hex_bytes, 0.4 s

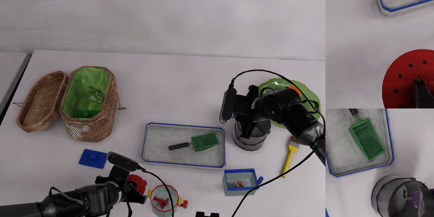R 213 715 542, -20 84 50, 23 -46 86, 10. L -92 839 384, 25 81 52, 91 -1 -42, 18. Camera 957, 0 78 62, 100 0 0

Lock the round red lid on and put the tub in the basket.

6EA7E69D976A792769FFF7D69D48127D480E814FFF
